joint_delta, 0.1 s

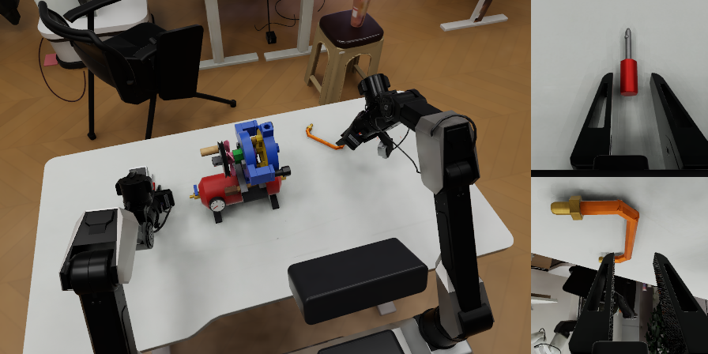R joints 1 137 -115 42 18 143, 514 -278 55, 41 30 -86, -66 75 -5, 29. L joints -7 130 -57 -40 3 -2, 520 263 13, 86 -7 -50, -8 -100 1, 28. Camera -51 109 805, 55 -16 -82, -27 -96 0

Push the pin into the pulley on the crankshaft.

R500500500500500500499 L500500500500500500501
